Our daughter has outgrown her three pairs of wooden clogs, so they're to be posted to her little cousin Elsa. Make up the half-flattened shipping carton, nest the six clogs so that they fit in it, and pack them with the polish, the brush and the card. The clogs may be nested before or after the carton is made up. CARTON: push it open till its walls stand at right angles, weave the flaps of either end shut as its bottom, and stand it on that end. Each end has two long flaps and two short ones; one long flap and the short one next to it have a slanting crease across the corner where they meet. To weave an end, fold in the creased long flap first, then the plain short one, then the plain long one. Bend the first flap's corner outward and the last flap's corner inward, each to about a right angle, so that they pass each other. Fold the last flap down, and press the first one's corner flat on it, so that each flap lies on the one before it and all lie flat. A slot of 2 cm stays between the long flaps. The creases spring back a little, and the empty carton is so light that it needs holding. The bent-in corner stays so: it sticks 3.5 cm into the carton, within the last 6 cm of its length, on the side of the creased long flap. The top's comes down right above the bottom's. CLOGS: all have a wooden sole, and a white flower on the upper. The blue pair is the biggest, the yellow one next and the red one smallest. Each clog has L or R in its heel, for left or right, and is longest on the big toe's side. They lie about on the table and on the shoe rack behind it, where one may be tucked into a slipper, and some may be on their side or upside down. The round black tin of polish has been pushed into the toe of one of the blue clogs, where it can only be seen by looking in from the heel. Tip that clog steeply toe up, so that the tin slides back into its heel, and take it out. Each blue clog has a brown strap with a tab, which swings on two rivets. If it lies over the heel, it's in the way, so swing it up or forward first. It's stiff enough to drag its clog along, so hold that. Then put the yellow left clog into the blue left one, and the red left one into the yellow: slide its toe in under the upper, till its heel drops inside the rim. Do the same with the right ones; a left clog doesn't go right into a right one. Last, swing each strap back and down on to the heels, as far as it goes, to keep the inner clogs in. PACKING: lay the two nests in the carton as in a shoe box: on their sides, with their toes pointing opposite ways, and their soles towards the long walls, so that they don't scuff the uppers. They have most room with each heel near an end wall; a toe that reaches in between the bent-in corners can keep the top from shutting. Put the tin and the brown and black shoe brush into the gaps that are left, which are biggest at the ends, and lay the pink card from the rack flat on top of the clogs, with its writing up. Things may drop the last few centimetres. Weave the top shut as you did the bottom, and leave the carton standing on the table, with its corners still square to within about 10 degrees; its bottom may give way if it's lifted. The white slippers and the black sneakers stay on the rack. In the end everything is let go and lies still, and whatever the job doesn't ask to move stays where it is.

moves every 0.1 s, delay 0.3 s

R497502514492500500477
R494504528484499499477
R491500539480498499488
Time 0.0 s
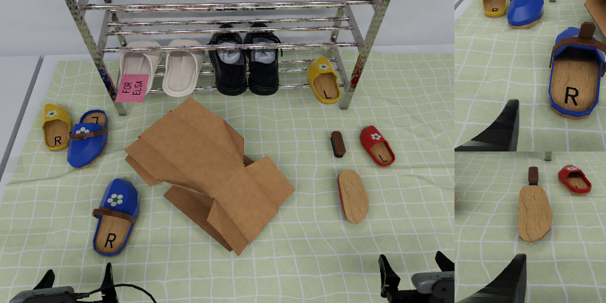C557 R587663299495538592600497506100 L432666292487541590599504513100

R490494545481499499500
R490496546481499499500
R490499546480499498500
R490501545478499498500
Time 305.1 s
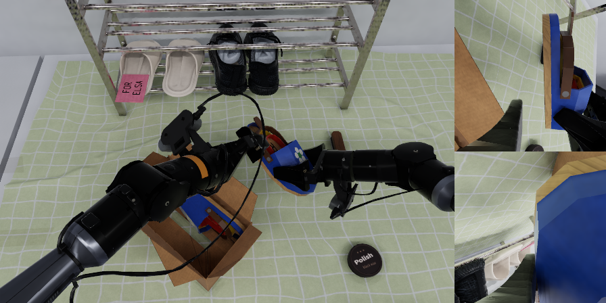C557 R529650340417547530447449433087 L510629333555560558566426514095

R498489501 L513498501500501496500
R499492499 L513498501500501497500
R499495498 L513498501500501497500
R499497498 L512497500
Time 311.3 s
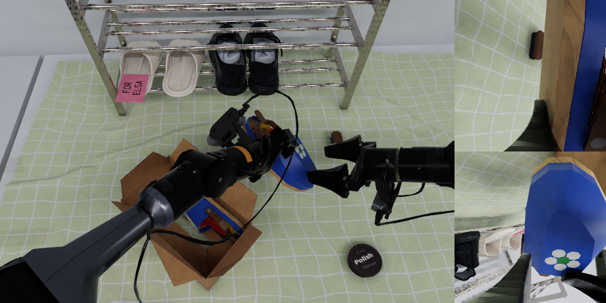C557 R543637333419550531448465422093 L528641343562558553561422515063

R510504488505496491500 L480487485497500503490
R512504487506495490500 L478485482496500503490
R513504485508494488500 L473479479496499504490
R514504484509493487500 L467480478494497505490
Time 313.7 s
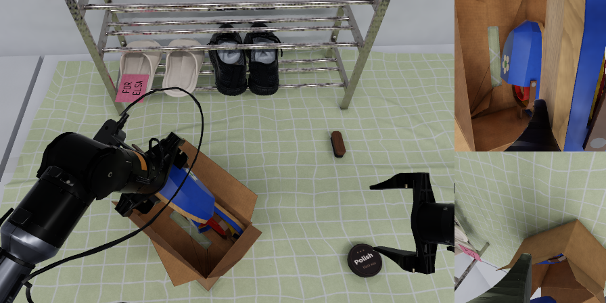C557 R564637307452578539503546411093 L477631322525589538560454566063

R511524501506483480500 L496508496496500503490
R511524501506483480500 L497505497497500502490
R511524502506483480500 L499503499
R511525502506483480500 L500502501
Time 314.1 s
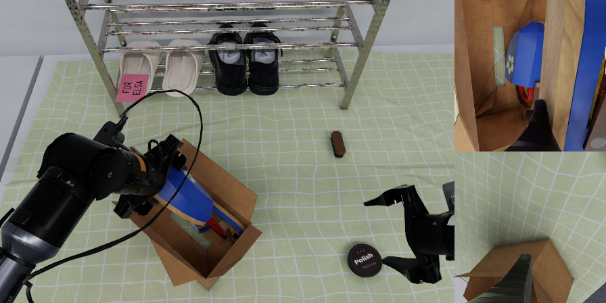C557 R566643304460585534529547417093 L476632321524590537560456567063

R511525503506483480500 L500502501
R511525503505483480500
R511525503505483480500
R510524503505482481500
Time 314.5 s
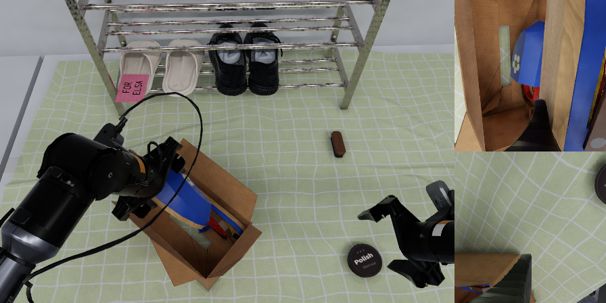C557 R568650302471590532553543427093 L476633320523591535561458568063

R510524503506482481500
R510524503506482481500
R509524503506482480500
R509523503506482480500
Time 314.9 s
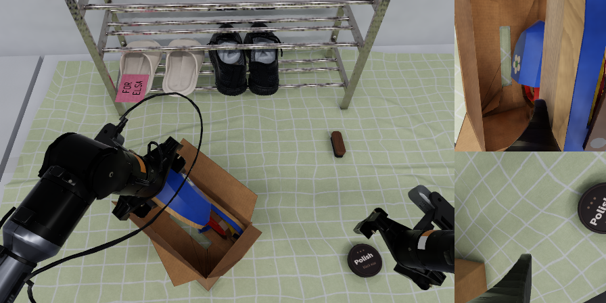C557 R571657301483593533574534442093 L476633321523591535561459568063

R507516504504488486500
R506515504504489488500
R504515504504489489500
R504515503504489489500
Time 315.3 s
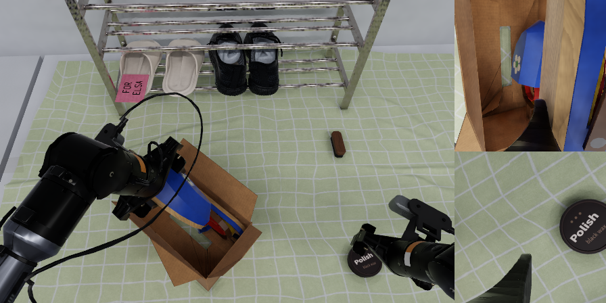C557 R573664301495593535589520459093 L476634321523591535561459568063

R503511503503492492500
R503509503502493493500
R502510503502493493500
R502511503502492492500
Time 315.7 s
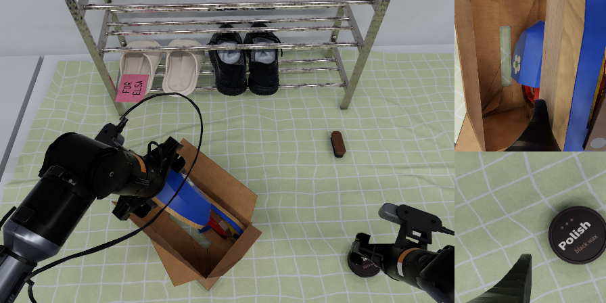C557 R575668300501592538595511470093 L476634321523591535561459568063

R503512503503492492500
R503511503503492492500
R502508503502494494500
R500505503501496496500
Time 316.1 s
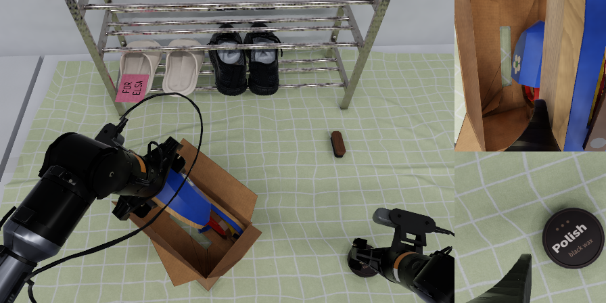C557 R576671300505592540597505476093 L476634321523591535561459568063

R499504503501498498500
R499504502
R500503502
R500503502
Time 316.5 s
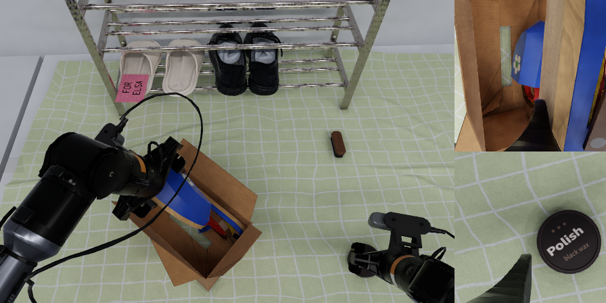C557 R576672300508591541598500481093 L476634321523591535561459568063

R500503502
R500502501
hold
hold
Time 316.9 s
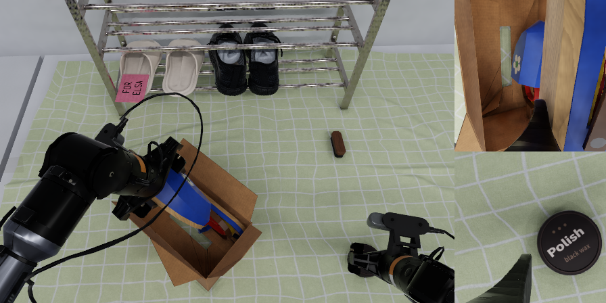C557 R576673301508590542598500482093 L476634321523591535561459568063

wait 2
L502515500495501502490
L504530499490502505490
L503532499489502505490
L503537497487502506490
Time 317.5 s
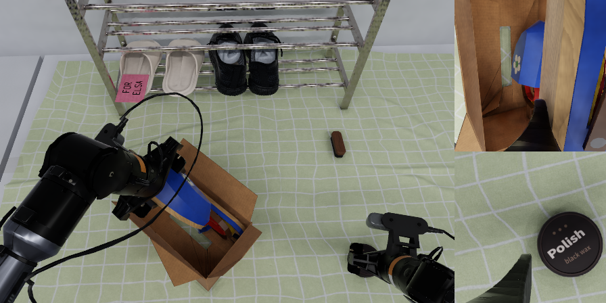C557 R576673301508590542598499482093 L476634321523591535561459568063

L503540496485502506490
L503533495487502505490
L502535494486501506490
L500536494485501508490
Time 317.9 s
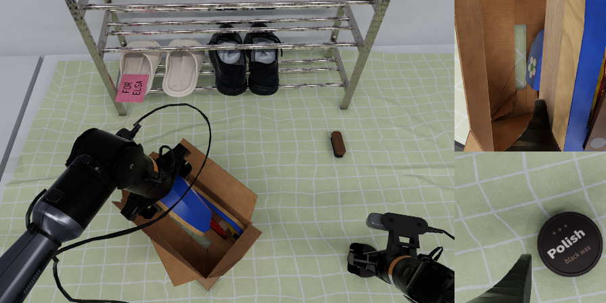C557 R576673301508590542598499482093 L476644322518595524564470571063

L498540494484500509490
L497538494485500510490
L498524495490500507490
L497519497493499506490
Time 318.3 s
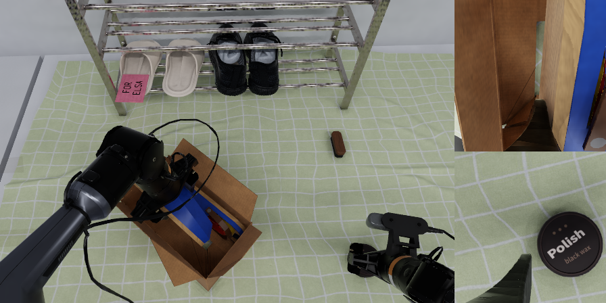C557 R576673301508590542598499482093 L477656322512599509566485574063

L497518499495499504490
L497517500496499504490
L496519502496498504490
L494520504496498504490
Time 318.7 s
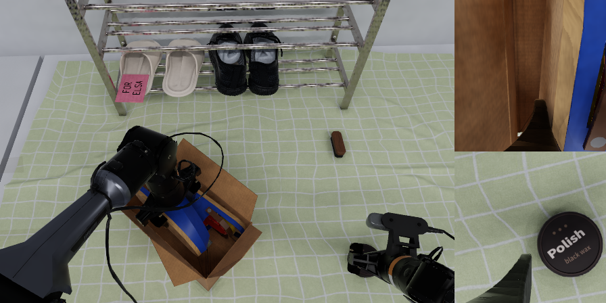C557 R576673301508590542598499482093 L475664320505600498567498574063

L494521504496498504490
L496520504496498503490
L497521505496498503490
L497522506496499502490
